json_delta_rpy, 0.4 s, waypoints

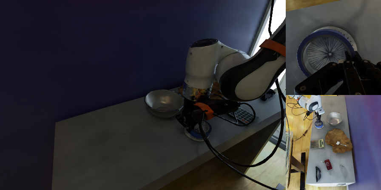R 408 406 33, -2 -6 -100, 28 96 -7, 11. Camera 162 782 458, 72 -44 -53, -53 -85 -1

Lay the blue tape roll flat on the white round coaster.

{"arm": {"position": {"x": 4.1, "y": 3.6, "z": -2.3}, "rotation": {"roll": 0.8, "pitch": -0.5, "yaw": -0.1}, "grip": 0.00}}
